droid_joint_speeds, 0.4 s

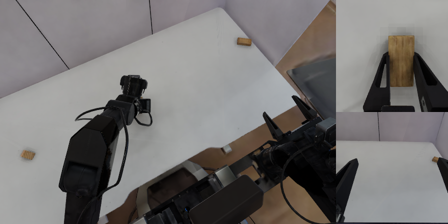R joints 0 1 -2 -1 0 -1, 118 -332 241, 100 -2 4, -2 -100 3, 97. L joints -42 145 -100 13 6 -10, 420 -23 32, 44 -25 -86, -51 -86 -1, 29. Camera 73 43 754, 33 -19 -92, -49 -87 0

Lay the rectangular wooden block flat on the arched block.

[0.00, 0.00, 0.00, 0.00, 0.00, 0.00, 0.00, 0.00, 0.01, -0.02, 0.00, 0.00, 0.01, 0.38]
